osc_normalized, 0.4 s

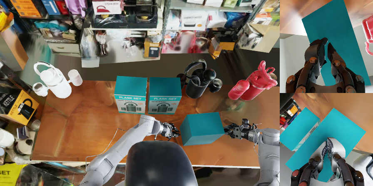R 438 -463 107, 41 70 -58, -76 -9 -64, 0. L 407 -183 107, 4 -78 -62, 92 -20 32, 0. Camera 75 30 1210, 47 2 -88, 3 -100 0

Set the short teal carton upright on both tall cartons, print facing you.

[0.000, 0.000, 0.000, 0.000, 0.000, 0.000, 1.00, -0.002, -0.001, 0.001, 0.000, 0.000, 0.000, 1.00]
